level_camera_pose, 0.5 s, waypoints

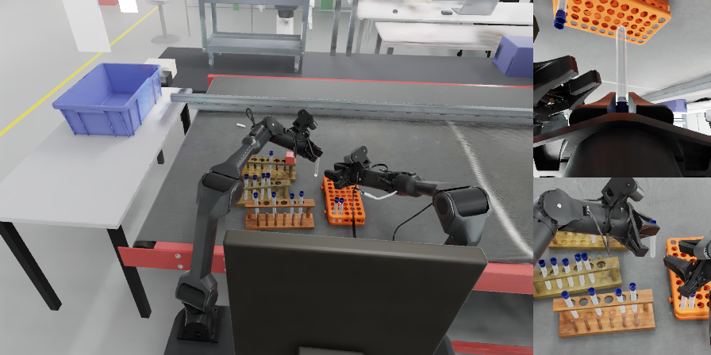R 219 724 941, -69 30 66, -69 0 -72, 31. L 166 678 981, 76 57 31, -38 0 93, 14. Camera 927, 0 63 78, 100 0 0
R555681485431530566431500428031 L541669495576557531462500593014

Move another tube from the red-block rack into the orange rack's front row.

R556682487433531568429500430032 L541669495576557531463500593009
